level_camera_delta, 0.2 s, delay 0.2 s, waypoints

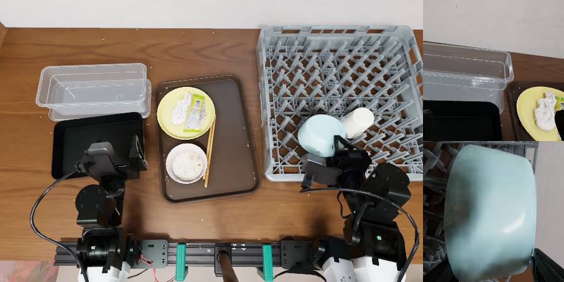R 306 618 192, 0 48 88, 0 -88 48, 53. L -229 605 202, -5 16 99, 99 -11 7, 90. Camera 786, 0 95 32, 100 0 0

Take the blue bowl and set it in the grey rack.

R502502500500500500460 L500499500501501499501
